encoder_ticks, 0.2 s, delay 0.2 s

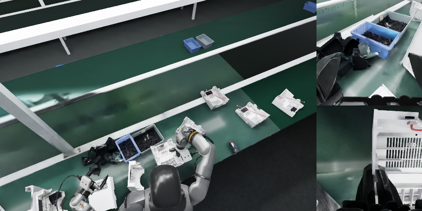R joints -114 -47 118 19 -14 -75 30, 237 -100 121, -19 6 -98, -31 94 12, 3. L joints 29 46 64 2 -39 18 -84, 163 342 167, 84 -48 -25, -49 -87 2, 82. Camera -104 32 1154, 57 -3 -82, -8 -100 -2
749,1513,3396,2261,1890,1200,2384,3,2383,2567,2772,2073,1607,2251,1090,82

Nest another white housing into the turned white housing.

674,1351,3560,2186,2197,1408,2444,0,2383,2567,2772,2073,1607,2251,1090,82
